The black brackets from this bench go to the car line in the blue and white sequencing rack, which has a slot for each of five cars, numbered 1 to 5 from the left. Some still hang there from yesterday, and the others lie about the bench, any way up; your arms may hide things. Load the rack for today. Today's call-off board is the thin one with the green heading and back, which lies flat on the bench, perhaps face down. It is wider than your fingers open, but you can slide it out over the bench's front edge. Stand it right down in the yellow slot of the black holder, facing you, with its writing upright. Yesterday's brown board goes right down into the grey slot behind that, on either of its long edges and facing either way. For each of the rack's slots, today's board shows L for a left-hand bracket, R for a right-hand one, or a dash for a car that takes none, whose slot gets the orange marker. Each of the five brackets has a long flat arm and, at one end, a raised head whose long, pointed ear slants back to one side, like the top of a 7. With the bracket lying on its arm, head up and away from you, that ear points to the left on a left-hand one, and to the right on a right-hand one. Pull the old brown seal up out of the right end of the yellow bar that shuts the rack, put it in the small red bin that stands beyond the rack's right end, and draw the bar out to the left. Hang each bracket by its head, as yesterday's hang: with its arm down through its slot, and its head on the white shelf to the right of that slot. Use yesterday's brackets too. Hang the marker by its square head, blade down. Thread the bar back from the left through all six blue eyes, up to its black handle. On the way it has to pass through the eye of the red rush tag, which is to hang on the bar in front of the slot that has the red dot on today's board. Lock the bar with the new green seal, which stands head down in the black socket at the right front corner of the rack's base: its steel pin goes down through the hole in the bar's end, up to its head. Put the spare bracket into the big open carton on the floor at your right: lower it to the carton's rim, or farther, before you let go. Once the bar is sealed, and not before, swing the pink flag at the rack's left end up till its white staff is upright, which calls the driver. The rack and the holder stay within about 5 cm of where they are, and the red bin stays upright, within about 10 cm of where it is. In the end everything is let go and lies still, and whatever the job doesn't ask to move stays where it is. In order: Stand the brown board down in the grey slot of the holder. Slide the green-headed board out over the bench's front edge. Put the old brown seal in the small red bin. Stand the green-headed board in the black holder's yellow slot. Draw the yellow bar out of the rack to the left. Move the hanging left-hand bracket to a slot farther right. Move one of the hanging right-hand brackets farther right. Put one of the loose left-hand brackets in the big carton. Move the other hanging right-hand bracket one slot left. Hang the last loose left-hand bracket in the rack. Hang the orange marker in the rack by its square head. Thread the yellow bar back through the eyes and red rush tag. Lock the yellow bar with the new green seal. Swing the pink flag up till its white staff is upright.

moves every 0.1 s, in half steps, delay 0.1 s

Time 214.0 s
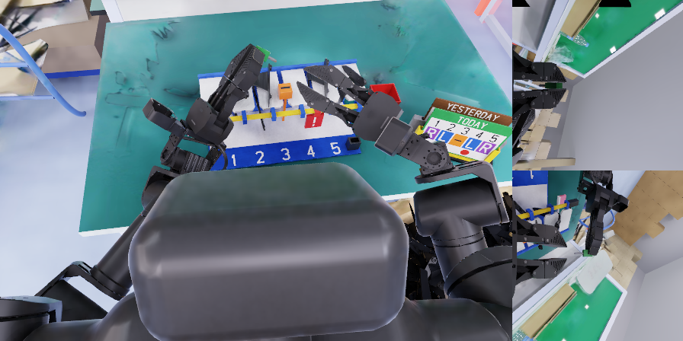C560 R525620368424502564547434558022e594651247 L503609375558442557544463418012e427657268

R542532503486508503500e512490477 Le485494509
R540530503486508505500e512490477 L516506501498500506490
R550538500482506507500 L526514504497500510490
R562552504478510508500 L532514504499502512490
